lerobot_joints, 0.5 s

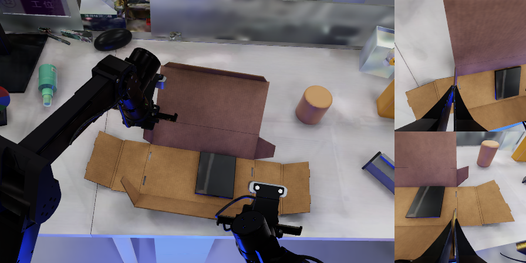R joints 42 75 25 7 38 31, 292 -175 67, 82 -6 -57, -8 -100 0, 2. L joints -23 131 121 -64 4 -12, 464 90 83, 19 -17 -97, -22 -97 13, 2. Camera -4 -1 857, 51 -3 -86, 6 -100 7
{"right_j1.pos": 42.2, "right_j2.pos": 75.4, "right_j3.pos": 24.8, "right_j4.pos": 7.3, "right_j5.pos": 37.9, "right_j6.pos": 30.7, "right_grip.pos": 3, "left_j1.pos": -23.4, "left_j2.pos": 130.5, "left_j3.pos": 121.3, "left_j4.pos": -64.0, "left_j5.pos": 4.1, "left_j6.pos": -11.6, "left_grip.pos": 3}

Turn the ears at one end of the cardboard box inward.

{"right_j1.pos": 30.3, "right_j2.pos": 83.7, "right_j3.pos": 46.1, "right_j4.pos": -23.0, "right_j5.pos": 18.5, "right_j6.pos": 30.6, "right_grip.pos": 0, "left_j1.pos": -25.9, "left_j2.pos": 114.1, "left_j3.pos": 90.9, "left_j4.pos": -38.1, "left_j5.pos": -0.5, "left_j6.pos": -11.9, "left_grip.pos": 0}
